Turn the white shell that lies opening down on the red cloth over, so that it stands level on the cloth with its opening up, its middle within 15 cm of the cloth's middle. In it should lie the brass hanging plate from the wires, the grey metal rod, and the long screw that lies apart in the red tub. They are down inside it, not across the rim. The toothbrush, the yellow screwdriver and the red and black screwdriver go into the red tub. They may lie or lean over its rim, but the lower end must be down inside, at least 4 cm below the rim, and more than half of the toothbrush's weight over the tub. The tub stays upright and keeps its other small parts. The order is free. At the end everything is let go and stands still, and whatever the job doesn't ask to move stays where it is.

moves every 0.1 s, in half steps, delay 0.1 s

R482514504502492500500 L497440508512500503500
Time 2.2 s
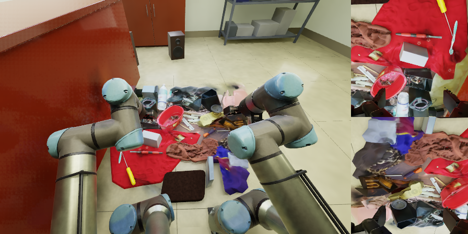C547 R570627363497586550400497498087 L458631360497589546400498498088

R461528508502486502500 L496380516522500506500
R426552517506474503500 L497334514529500509500
R406566521506466505500 L499336508529500509500
R389580525508460505500 L500338498529500509500
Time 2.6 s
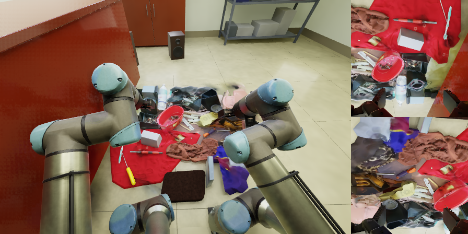C547 R561633365490585551401496487087 L457610362494582557400494497088

R387582527508458505500 L503338492529500509500
R385586527508458505500 L506338482529500509500
R385586527508458505500 L506340477529500509500
R385586527508458505500 L509342469529500509500
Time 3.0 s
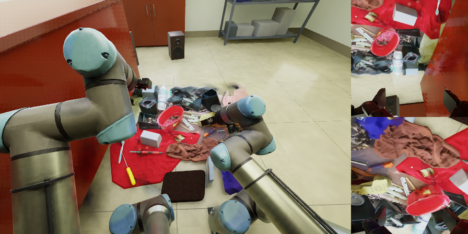C547 R540648370474582551408495461087 L458580360489569572401489496088

R383586527508458505500 L512342463531500509500
R385586525508458505500 L508402475520500506500
R385586525508458505500 L503458488508500503500
R385586525508458505500
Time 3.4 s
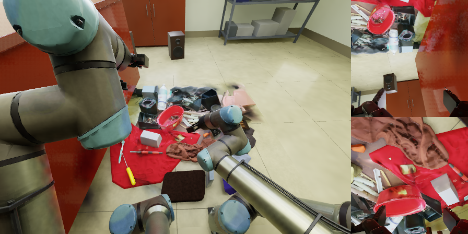C547 R519664375458578545422495437087 L459557354486556582401485493088

R383586525508456505500
R385586525508458505500
R385586525508458505500
R385588525508458505500
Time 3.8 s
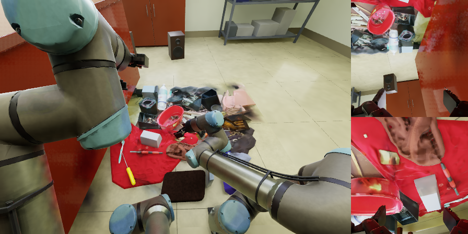C547 R498680379444575536442496418087 L459556354486556582401485493088

R385584525508456505500
R391582524508462505500
R395580524506468505500
R422566519504482502500
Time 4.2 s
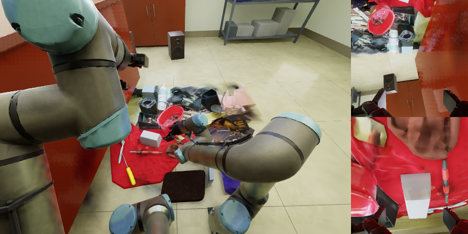C547 R477696384434572523465499406087 L459556354486556582401485494088

R442552516502490500500
R473524507
R487510505
hold
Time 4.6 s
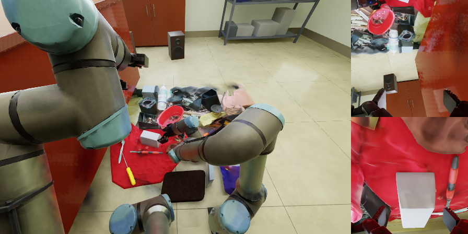C547 R467704386433571520472500404087 L459556354486556582401485494088

hold
R482508500
R466520499500504500500
R453536504
R455544510
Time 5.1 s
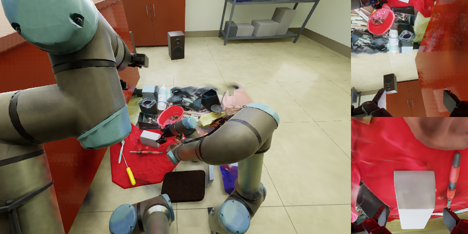C547 R464706386433571521470500404087 L459556354486556582401485494088

R461542512
R467536511
R481518506
R492508503
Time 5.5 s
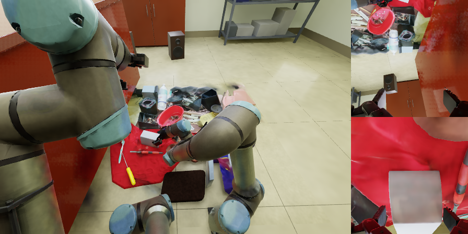C547 R457713388433571521470500405087 L459556354486556582401485494088

hold
hold
R500498500500500500460
R500498500500500500460
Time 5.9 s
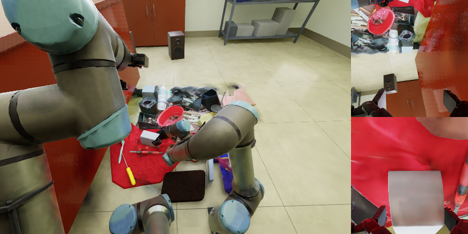C547 R456714388433571521470500405087 L459556354486556582401485494088

R500498500500500500460
R500500500500500500460
R500500500500500500460
R500498500500500500460
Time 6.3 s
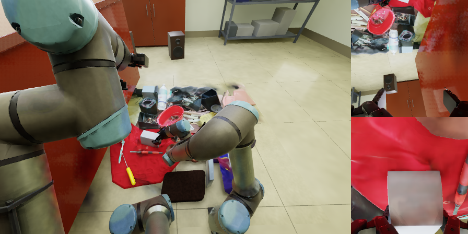C547 R456713388433571521470500405068 L459556354486556582401485494088

R498474500492504497460
R498448500486510495490
R494428501471524487490
R492430501458534480490
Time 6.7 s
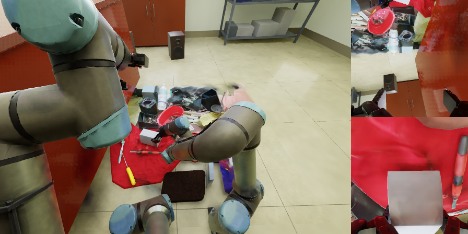C547 R456708388436574519466495406068 L459556354486556582401485494088

R487440505448542477490
R487452507444544474490
R487464511444546474490
R487466511444544474490
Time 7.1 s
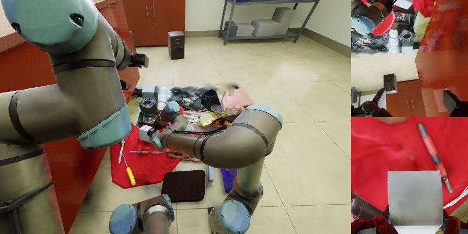C547 R454698389452587507440474424068 L459556354486556582401485494088

R487474511444544474490
R487478513442544474490
R487482515442546474490
R486486517442546474490
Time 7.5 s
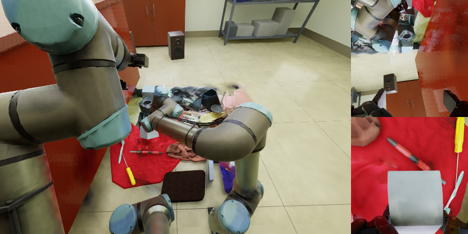C547 R452692391466593486417464457068 L459556354486556582401485494088

R486492517442546474490
R486496519442546474490
R488502519442546474490
R488504519442546472490
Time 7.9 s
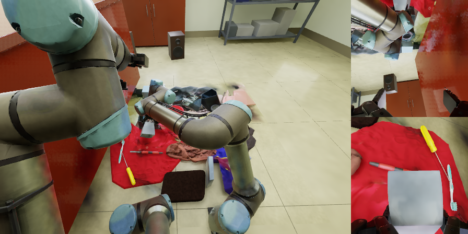C547 R449690394474588460405470496068 L459556354486556582401485494088

R490510519442544474490
R490512519444544474490
R492526517456536480490
R495536514466528483490
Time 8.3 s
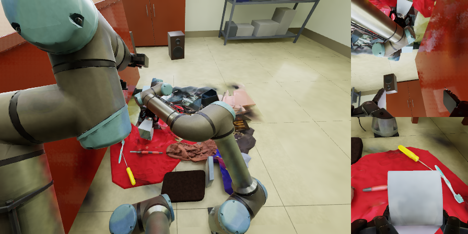C547 R447692397473574438405491531068 L459556354486556582401485494088

R497550506481514492490
R500556504492506497490
R500546500
R502536500
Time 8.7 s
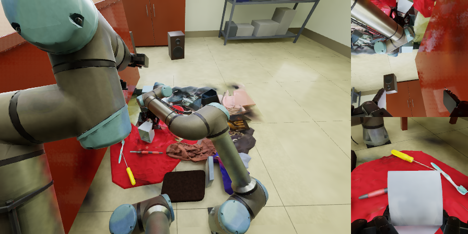C547 R446700399471568433408500540068 L459556354486556582401485494088

R502518500
R502512500
R502504500
R502504500
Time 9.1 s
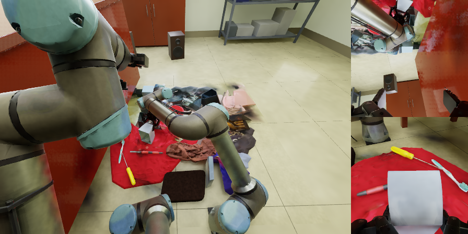C547 R446703399471568433408500540068 L459556354486556582401485494088

R502504500
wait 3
R500500500500500500520
R500498500500500500520
R500498500500500500520
R500498500500500500514
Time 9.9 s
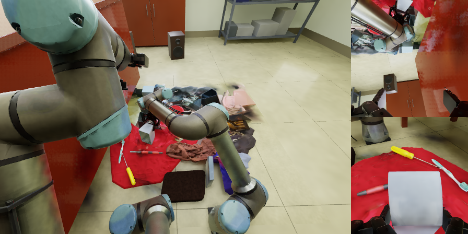C547 R447703399471568433408500540080 L459556354486556582401485494088

hold
hold
hold
R506480519
R515464536
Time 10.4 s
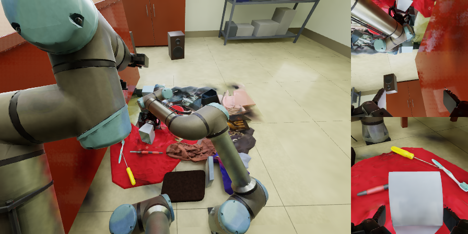C547 R447702399471568433408500540088 L459556354486556582401485494088

R523448552502500498500
R525444551506500497500
R519448528523498492500
R512458503537498488500
